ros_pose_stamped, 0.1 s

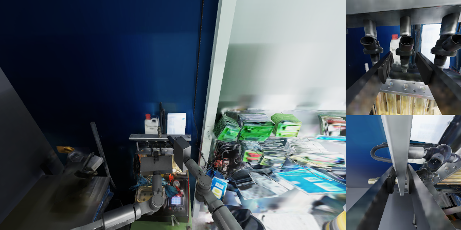R 677 28 456, 86 51 1, 1 0 -100, 17. L 693 109 393, 98 10 18, 10 -99 -1, 39. Base. Camera 55 -1 1031, 83 1 -55, 0 -100 -1
right_pose: {position: {x: 0.6774, y: 0.0276, z: 0.4561}, orientation: {x: -0.615, y: 0.346, z: -0.352, w: 0.615}}
right_gripper: {position: 0.0169}
left_pose: {position: {x: 0.6933, y: 0.1085, z: 0.3926}, orientation: {x: -0.640, y: -0.029, z: -0.767, w: 0.041}}
left_gripper: {position: 0.0394}
base: {forward: 0.0000, left: 0.0000, turn_left: 0.000}

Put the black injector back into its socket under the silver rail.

right_pose: {position: {x: 0.6776, y: 0.0273, z: 0.4561}, orientation: {x: -0.615, y: 0.346, z: -0.352, w: 0.615}}
right_gripper: {position: 0.0000}
left_pose: {position: {x: 0.6903, y: 0.1085, z: 0.3917}, orientation: {x: -0.640, y: -0.030, z: -0.767, w: 0.041}}
left_gripper: {position: 0.0399}
base: {forward: -0.0001, left: 0.0001, turn_left: 0.001}
